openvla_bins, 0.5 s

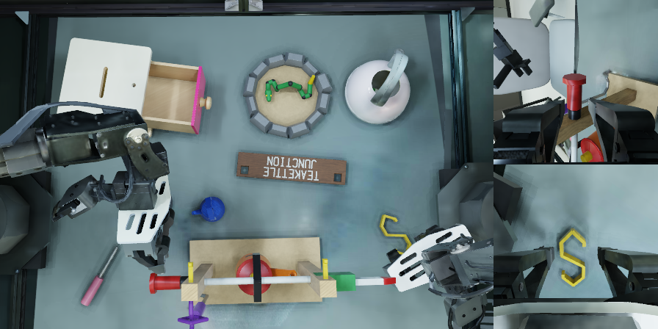R 297 157 810, -1 12 99, -88 47 -7, 49. L -129 144 643, 1 84 54, -2 -54 84, 23. Camera 858, 0 -12 -99

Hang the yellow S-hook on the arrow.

130 129 139 128 128 128 206 128 128 128 128 128 128 99
